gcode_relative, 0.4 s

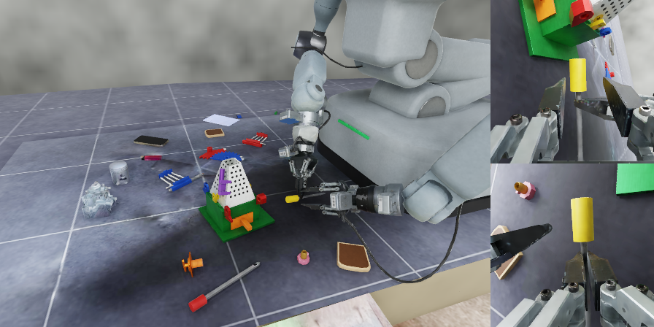R 255 93 74, 26 50 -82, 32 -85 -42, 6. L 266 134 97, 62 -71 -32, -10 -47 88, 35. Camera 642 747 584, -28 -83 -48, -95 31 0

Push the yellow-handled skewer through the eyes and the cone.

T1 G91 G1 X0.1 Y-1.0 Z-0.6 A-0.1 B0.0 C-0.1 S0.0
T2 G91 G1 X7.1 Y-9.2 Z-8.0 A-0.5 B0.3 C0.6 S34.0
